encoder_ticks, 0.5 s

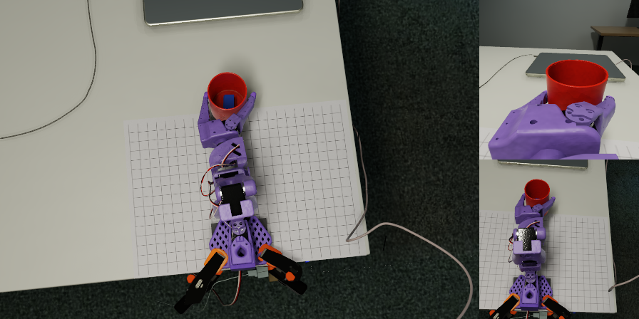R joints -5 -13 84 -61 -87, 232 15 78, 97 9 -22, 9 -100 1, 72. Camera -105 12 1219, 19 -2 -98, -10 -99 0
1989,1903,3006,1352,1055,72

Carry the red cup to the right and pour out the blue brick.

2312,1937,2994,1333,1037,31
